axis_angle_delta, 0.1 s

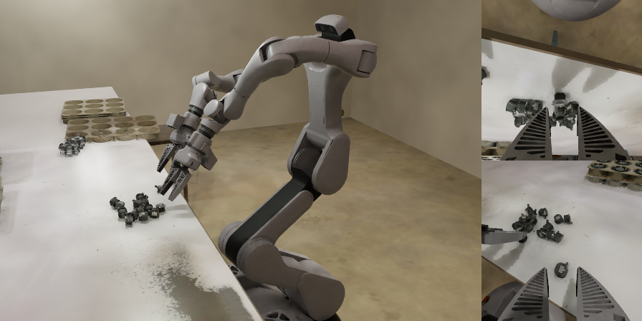R 311 -216 80, 61 22 -76, 33 -94 0, 54. L 372 -45 62, 64 7 -76, -11 99 0, 52. Base. Camera 993 1580 814, -46 -82 -34, -87 49 0

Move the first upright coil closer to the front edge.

right position: 0.0 0.0 0.0; rotation: -0.74 -0.65 -0.17 0.1; gripper: 5.5
left position: 1.2 -0.1 -1.6; rotation: -0.19 0.01 0.98 1.9; gripper: 5.2
base: 0.0 0.0 0.0
